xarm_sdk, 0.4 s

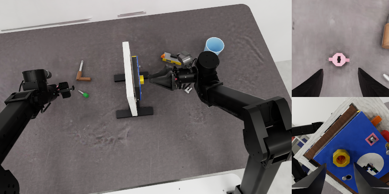R 426 -61 172, 4 100 0, 70 -3 -71, 39. L 493 316 40, 51 5 -86, 8 -100 -2, 50. Camera 149 -6 747, 35 -4 -94, -14 -99 -1
right.set_servo_cartesian([425.7, -60.6, 172.3, -90.2, -44.8, -2.2])
right.set_gripper_position(378)
left.set_servo_cartesian([492.7, 315.8, 40.1, -178.9, -30.8, 3.8])
left.set_gripper_position(488)

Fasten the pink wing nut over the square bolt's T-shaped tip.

right.set_servo_cartesian([425.5, -60.4, 172.1, -90.3, -44.7, -2.1])
right.set_gripper_position(393)
left.set_servo_cartesian([507.5, 320.8, 21.3, -179.5, -30.2, 2.1])
left.set_gripper_position(497)
